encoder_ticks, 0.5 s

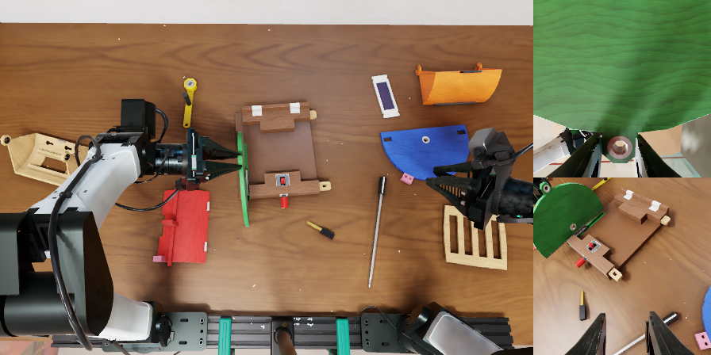R joints -32 76 63 -78 -57 -76, 251 -243 232, 46 71 -54, 74 -64 -21, 23. L joints 1 98 55 -34 77 -103, 308 96 162, 8 -97 -23, 100 8 1, 20. Camera 63 34 786, 32 0 -95, 1 -100 0
1681,2918,2768,1162,1396,1185,23,2054,3162,2673,1657,2925,876,20

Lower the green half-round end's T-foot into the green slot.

1681,2918,2768,1162,1396,1185,22,2049,3165,2654,1702,2918,848,8
